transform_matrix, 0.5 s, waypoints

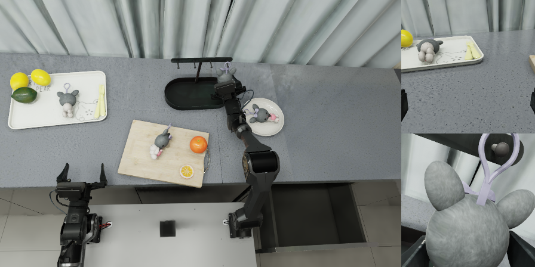R 550 -233 113, 99 7 -15, 12 -93 35, 58. L 182 289 71, 99 4 -11, 3 -100 -7, 106. Camera -122 -1 984, 43 -12 -89, -4 -99 12
right matrix: 0.115 0.124 0.986 0.550 0.361 -0.929 0.075 -0.233 0.925 0.348 -0.152 0.113; gripper: 0.058
left matrix: 0.113 0.034 0.993 0.182 -0.061 -0.997 0.041 0.289 0.992 -0.065 -0.111 0.071; gripper: 0.106

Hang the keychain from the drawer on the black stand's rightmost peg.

right matrix: 0.093 0.109 0.990 0.567 0.358 -0.931 0.069 -0.234 0.929 0.348 -0.126 0.118; gripper: 0.030
